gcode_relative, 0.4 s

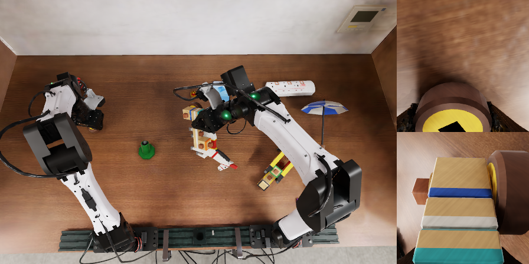R 329 13 195, 7 69 -72, 64 -59 -50, 31. L 409 414 14, 0 0 -100, -25 -97 0, 51. Camera 14 29 860, 39 -2 -92, -2 -100 1

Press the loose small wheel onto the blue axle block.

T1 G91 G1 X0.0 Y0.0 Z0.0 A0.0 B0.0 C0.0 S0.0
T2 G91 G1 X8.9 Y-37.2 Z59.3 A1.3 B-7.6 C-12.3 S10.5
